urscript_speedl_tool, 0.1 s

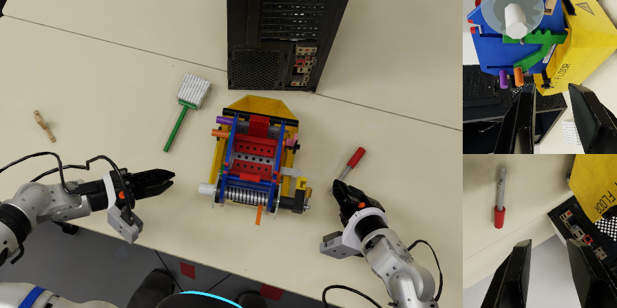R 200 836 224, -19 59 78, -83 -53 19, 30. L -108 797 226, 92 26 30, -21 96 -18, 27. Camera 942, 0 95 32, 100 0 0

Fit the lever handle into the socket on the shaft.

speedl(in_tool([-0.007, -0.011, 0.053, 0.67, 0.27, 0.09]), a=5) # right
rq_move(161) # right
speedl(in_tool([0.003, -0.003, 0.002, 0.00, 0.00, 0.00]), a=5) # left
rq_move(172) # left
